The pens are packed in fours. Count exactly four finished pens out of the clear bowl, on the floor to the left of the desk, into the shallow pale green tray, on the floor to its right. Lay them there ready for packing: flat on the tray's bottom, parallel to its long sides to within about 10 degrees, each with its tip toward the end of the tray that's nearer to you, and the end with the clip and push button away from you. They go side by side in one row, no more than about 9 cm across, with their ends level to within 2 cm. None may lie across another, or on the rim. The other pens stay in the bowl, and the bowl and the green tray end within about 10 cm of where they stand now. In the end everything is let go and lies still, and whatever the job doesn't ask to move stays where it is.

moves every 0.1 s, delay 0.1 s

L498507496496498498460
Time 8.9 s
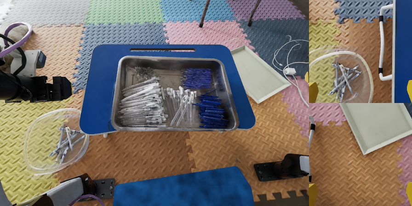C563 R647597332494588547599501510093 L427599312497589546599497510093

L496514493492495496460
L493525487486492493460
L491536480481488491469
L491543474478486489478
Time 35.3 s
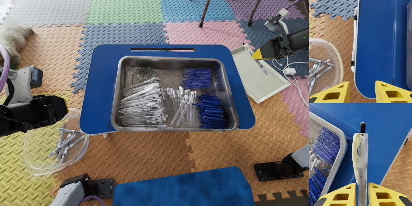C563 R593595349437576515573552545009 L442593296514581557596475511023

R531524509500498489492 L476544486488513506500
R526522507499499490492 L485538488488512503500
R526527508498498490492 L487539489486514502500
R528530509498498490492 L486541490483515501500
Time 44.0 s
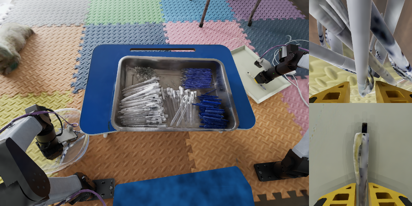C563 R658673383485596524585500552008 L401671277474593473570499429023

R501502499
hold
hold
hold
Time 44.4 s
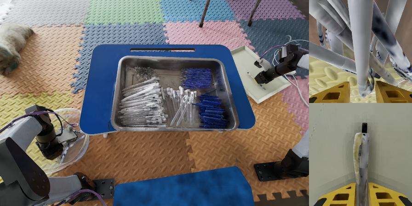C563 R658674383485596524585500552008 L401671277474593473570499429023

hold
hold
R500500500500500500514 L500500500500500500477
R500500500500500500507 L500500500500500500477
R500499500500500500505 L500500500500500500486
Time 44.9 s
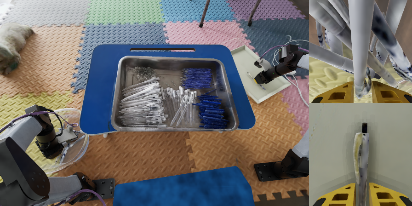C563 R658674383485596524585500552014 L401671276474593473570499429015

L500501500500500500486
R500497500 L500500500500500500486
R500496500 L500499500
R500491500 L501494500
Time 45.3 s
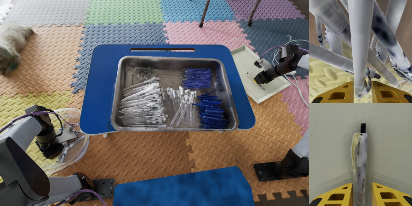C563 R658674383485596524585500552015 L401671276474593473570499429015

R500486500 L501490501
R501471499 L503473503
R501454499 L505456505
R503439496 L506439508
R504428492 L509431507
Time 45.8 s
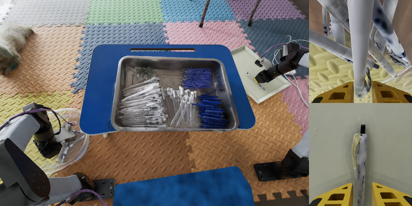C563 R658671383484596524585501552015 L400666278474593473570499429015

R505429486 L512438501
R507430485 L514449495498498498490
R507442486 L514463492497498498490
R505454488 L512472493498498498490
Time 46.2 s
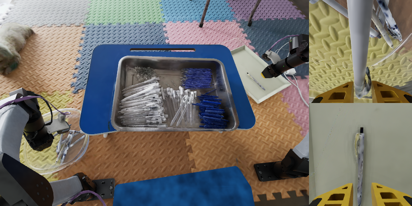C563 R659658382485596523585501552015 L400651281472593474569501428015

R502465491 L510479494
R500469493 L508483496
R501468496503499499500 L507485498
R501468498504499499500 L505485499502498501490
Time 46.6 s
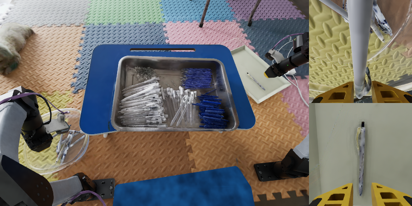C563 R659656380484597521585503552015 L402648280474592471569497428015

R501468498505499499500 L505485500503498501490
R501470498504500499500 L505486501503498501490
R501473498504500499500 L504488501503499501490
R502479500504500499500 L503493500
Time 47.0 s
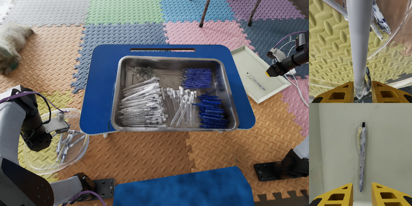C563 R659652380485596522585502552015 L402646280474592472570498429015

R502490499 L502498499
hold
R501505500
R500505500
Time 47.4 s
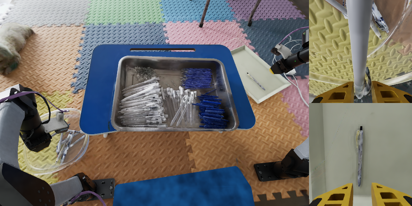C563 R660647379485596526585499552015 L403644279474592472570499429015

R500505500
R500505500
R500505500
R500505500
R500505500
R500505500
R499505499
R499505499
R499505499
R499504499
R500503500
R500503500
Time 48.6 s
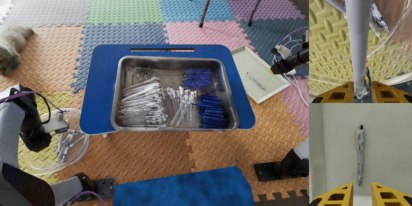C563 R660647379485596525585499552015 L403644279474592472570499429015

R500502500
R500502500
R492496496498500503532 L503496503503497497490
R484490492498500505532 L506491504505495493490
R473481487498500508517 L511484507509493489490
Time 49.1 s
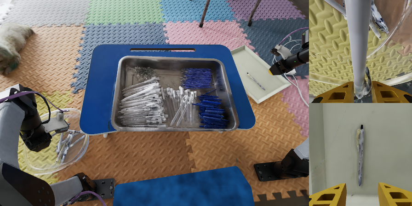C563 R660647379485596525585500552038 L403644280474593474571499429015

R465473482497501510500 L515480505510492485490
R465469482498501510500 L517484500508492485490
R458459478499501511500 L523481501511493483490
R455452476500502512500 L527476502514494482490
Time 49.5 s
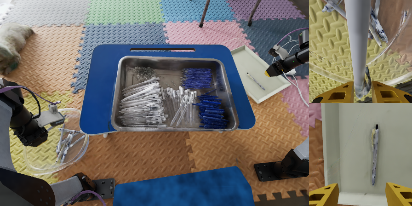C563 R653646376479596520585508552047 L405638284485598484575501434015

R452448472499503514500 L531469506518496482490
R449449470498503515500 L533465508521498483490
R449451468497503516500 L536465510523502485490
R449452468497503516500 L537465511523506486490
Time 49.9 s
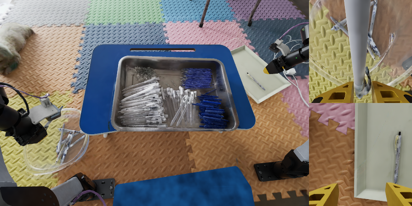C563 R641635370469593519584517552047 L411629287497600504578505438015

R449451468498503517500 L538464513523510490490
R449450468498503517500 L538463514523513492490
R450450467498502518500 L539464515522517495490
R450452467497502518500 L540463515521520497490
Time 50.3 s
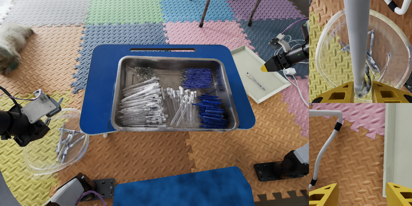C563 R627624363458589518581529551047 L420618291504596528574516435015

R451452467497502518500 L540463516519522500490
R450451467498502519500 L540462516517523501490
R450449467499502519500 L540462516514524503490
R451448467499502520500 L540463515512525504490
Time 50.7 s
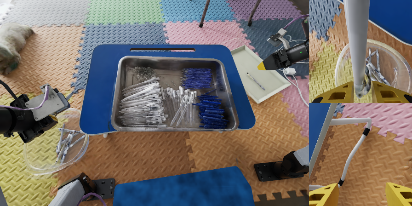C563 R614614356446582516577541549047 L431606296509589544558531425015

R451450467498502520500 L541465514510525505490
R452452469497502520500 L540469515508524506490
R454455471497501519500 L537475516505522507490
R456456475498501519500 L533480517504519508490
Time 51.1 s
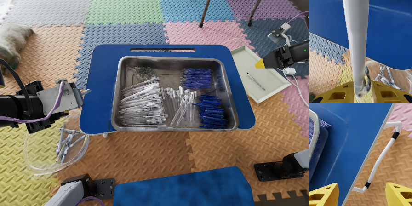C563 R600603347434574513570554547047 L446593300519584551533544416015

R465461481499501516500 L523487515503513508490
R466461481499500516500 L523489515503512508490
R466460481498498516500 L526488517504512509490
R467460481499497516500 L526488518505511509490
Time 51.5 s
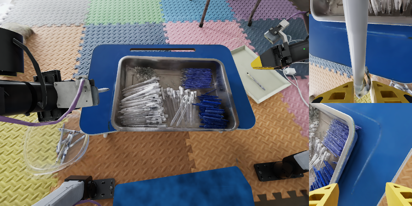C563 R590597342426567509563565543047 L457587303523583551512550414015

R469459481499495516500 L528491520506510508490
R471458483499494515500 L529493521507508508490
R471457483499493515500 L535491524508509508490
R472463483496492514500 L538490527511508507490
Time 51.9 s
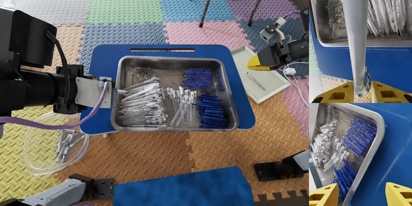C563 R582591337419559503555573541047 L468585305526583550493553416015

R474474484492491512500 L539491530513506505490
R477480485490491510500 L540492531514505504490
R483484486492493508500 L531491529513502502490
R484482484492493508500 L533491531513501501490
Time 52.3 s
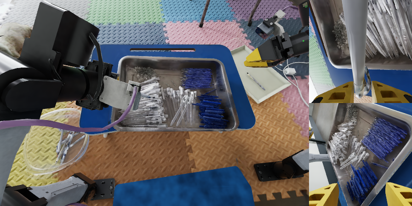C563 R575585334415552495545579541047 L481584308528581551477558421015

R483481483492492509500 L537491531515501501490
R481480483491491509500 L546490531516503500490
R484484485491492508500 L538491529514501499490
R485484484491492508500 L537492530515500499490
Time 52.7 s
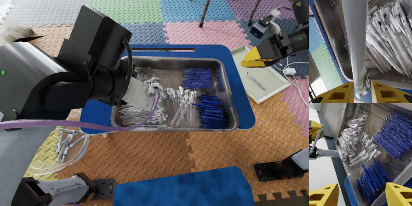C563 R571582332413547486539584539047 L492584312529578556469563429015

R485483484490492508500 L540492530516500499490
R482481483490491509500 L548492529517501499490
R485483484491492508500 L540496527514500499490
R485485484490492508500 L541497529515499500490
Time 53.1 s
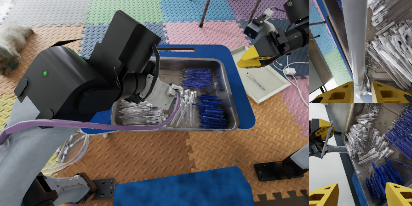C563 R566580330412541478532588535047 L503583315532572562465569437015

R484485484489492508500 L542496529517499500490
R481484484489492509500 L548497528518501500490
R484486485490493508500 L542499526516500500490
R483488485492494507500 L536498526515499501490
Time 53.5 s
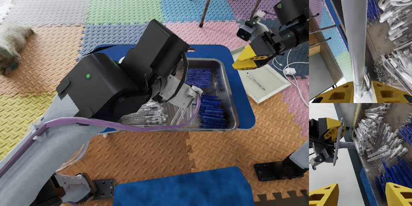C563 R562579327411535469526592529047 L514583319533565568462575446015

R482490488495496506500 L532496524514499501490
R481493489497496505500 L531496523514499500490
R483491490498497505500 L528495521513499500490
R487485490501497507500 L525493519512498499490
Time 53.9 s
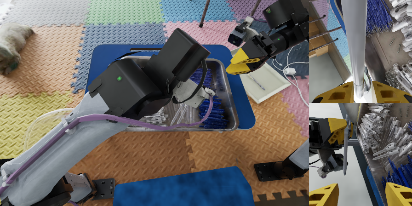C563 R557581325412532464525594522047 L522584322533561573459578453015

R490484490501498507500 L522494517511498499490
R492482489502498507500 L520494516510498499490
R493479487503498507500 L519493515510498498490
R494475485504497508500 L518493515509498498490
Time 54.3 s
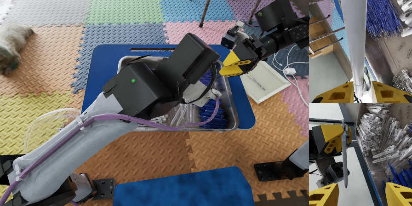C563 R554584325412531463526595519047 L526584324532557575457580458015

R495475485505497507500 L519493515509498498490
R496476486504497507500 L517494514508498498490
R498477487504498507500 L514493513507498497490
R500478488504498507500 L511491512507498497490
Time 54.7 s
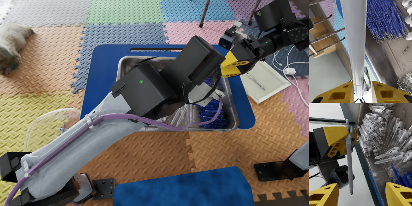C563 R552583325412530463525595519047 L529585325532556577456580460015

R501478488504498506500 L510490512507498497490
R501476487505498507500 L510491511507498497490
R501476487505497506500 L510491511506498497490
R501478488504497506500 L509492509505498497490
